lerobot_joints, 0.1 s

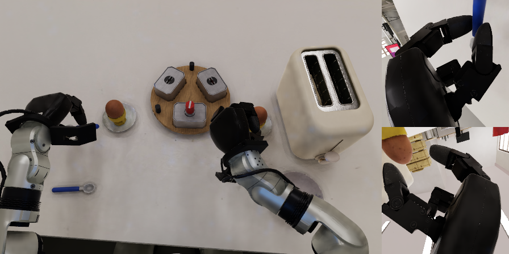R joints -33 -43 60 -9 -95 20 30, 366 -111 86, 61 -57 -54, 67 74 -3, 51, tips 2 53 133, 0 114 129, -40 44 61. L joints -14 49 -6 9 29 9 -27, 343 268 68, 4 -24 -97, -100 3 -5, 8, tips -1 -80 128, -1 -93 130, -41 -42 56. Camera 50 -8 677, 45 3 -89, 6 -100 0
{"right_j1.pos": -33.3, "right_j2.pos": -42.7, "right_j3.pos": 60.2, "right_j4.pos": -9.2, "right_j5.pos": -95.5, "right_j6.pos": 20.2, "right_j7.pos": 30.2, "right_grip.pos": 54, "right_thumb_x.pos": 2.2, "right_thumb_y.pos": 53.3, "right_thumb_z.pos": 132.9, "right_index_x.pos": 0.3, "right_index_y.pos": 114.1, "right_index_z.pos": 128.6, "right_middle_x.pos": -40.2, "right_middle_y.pos": 44.5, "right_middle_z.pos": 60.9, "left_j1.pos": -14.1, "left_j2.pos": 49.5, "left_j3.pos": -6.3, "left_j4.pos": 9.4, "left_j5.pos": 29.4, "left_j6.pos": 9.1, "left_j7.pos": -27.4, "left_grip.pos": 9, "left_thumb_x.pos": -0.6, "left_thumb_y.pos": -80.4, "left_thumb_z.pos": 127.5, "left_index_x.pos": -0.7, "left_index_y.pos": -92.9, "left_index_z.pos": 130.4, "left_middle_x.pos": -40.8, "left_middle_y.pos": -41.8, "left_middle_z.pos": 55.8}

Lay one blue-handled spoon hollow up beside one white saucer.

{"right_j1.pos": -31.4, "right_j2.pos": -44.1, "right_j3.pos": 57.4, "right_j4.pos": -13.2, "right_j5.pos": -90.1, "right_j6.pos": 21.8, "right_j7.pos": 28.7, "right_grip.pos": 62, "right_thumb_x.pos": 2.3, "right_thumb_y.pos": 53.7, "right_thumb_z.pos": 132.9, "right_index_x.pos": 0.5, "right_index_y.pos": 113.4, "right_index_z.pos": 128.6, "right_middle_x.pos": -40.2, "right_middle_y.pos": 44.5, "right_middle_z.pos": 60.8, "left_j1.pos": -11.6, "left_j2.pos": 46.9, "left_j3.pos": -3.6, "left_j4.pos": 2.0, "left_j5.pos": 25.1, "left_j6.pos": 11.8, "left_j7.pos": -29.4, "left_grip.pos": 0, "left_thumb_x.pos": -0.6, "left_thumb_y.pos": -80.2, "left_thumb_z.pos": 127.6, "left_index_x.pos": -0.8, "left_index_y.pos": -93.1, "left_index_z.pos": 130.5, "left_middle_x.pos": -40.8, "left_middle_y.pos": -41.8, "left_middle_z.pos": 55.8}
